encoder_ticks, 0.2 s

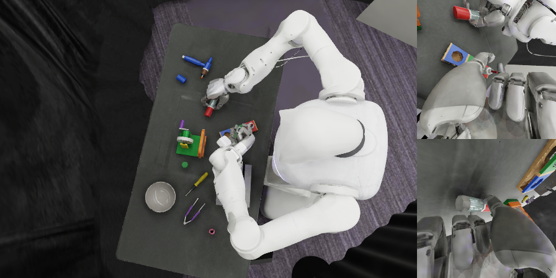R joints 69 -60 -9 96 -83 -13 -20, 443 -206 18, 9 33 -94, -96 27 0, 26, tips -50 -72 198, -49 -107 196, -28 -72 101, -7 -73 95, 13 -82 86. L joints 93 -31 -27 97 134 -50 -23, 304 -97 136, 24 -91 -33, -95 -29 11, 18, tips -45 76 193, -44 102 192, -26 75 101, -7 77 96, 12 80 85. Camera 393 244 1402, 3 -20 -98, -99 -14 0
2834,1371,1944,3135,1102,1897,1823,26,-50,-72,198,-49,-107,196,-28,-72,101,-7,-73,95,13,-82,86,3104,1700,1746,3148,3571,1477,1791,18,-45,76,193,-44,102,192,-26,75,101,-7,77,96,12,80,85

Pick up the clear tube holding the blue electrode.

2855,1345,1953,3172,1109,1920,1809,14,-50,-71,198,-49,-107,196,-28,-72,101,-7,-73,95,13,-82,86,3104,1700,1746,3148,3571,1477,1791,20,-45,77,193,-44,102,192,-26,75,101,-7,77,96,12,80,85
